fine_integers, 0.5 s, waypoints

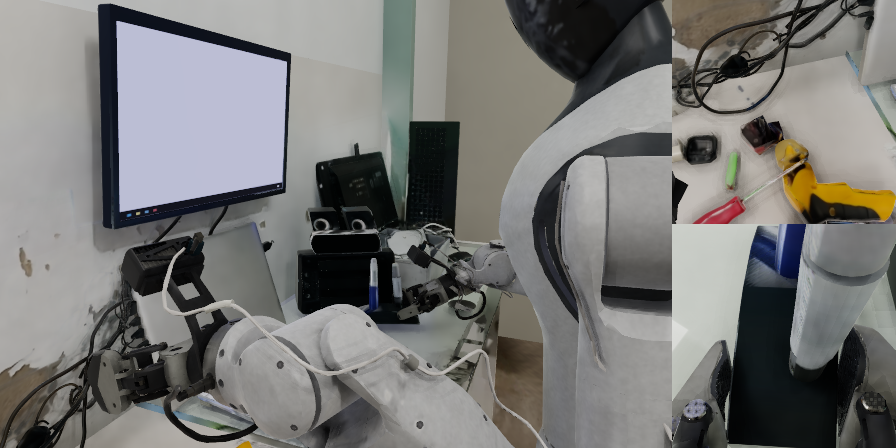R 375 -330 37, 80 43 -42, 47 -88 0, 58. L 459 342 219, 93 -27 -26, -27 -96 1, 120. Camera 73 728 477, 39 -90 -21, -92 -40 0
37533,-32985,3742,-23751,-5893,-15195,5810,45874,34180,21915,23424,-3117,17878,12020

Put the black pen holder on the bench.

37270,-32881,2342,-23716,-5905,-15176,4094,45874,34180,21915,23424,-3117,17878,12020
